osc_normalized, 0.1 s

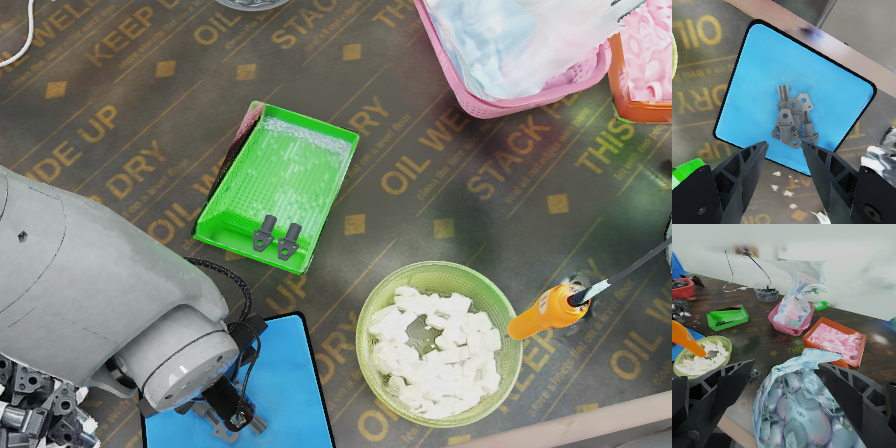R 257 -508 298, 71 40 -58, 51 -86 3, 79. L 215 104 66, 0 1 -100, -54 84 0, 39. Camera 92 -20 824, 37 -3 -93, -9 -100 0

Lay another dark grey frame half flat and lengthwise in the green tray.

[0.000, 0.000, 0.000, 0.000, 0.000, 0.000, -1.00, 0.017, 0.009, -0.061, 0.000, 0.000, 0.000, 0.38]
